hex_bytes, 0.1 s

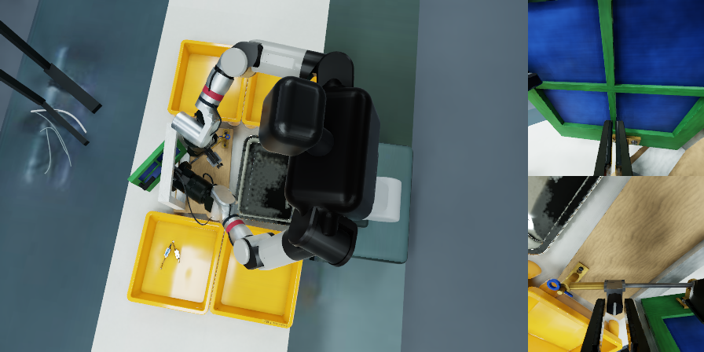R -227 1342 385, -1 100 5, -80 3 -60, 20. L -369 1342 301, -82 20 54, 55 1 83, 0. Camera 1457, 0 98 20, 100 0 0

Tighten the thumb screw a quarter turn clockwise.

800800800800801857FFF800800800800800800FFF
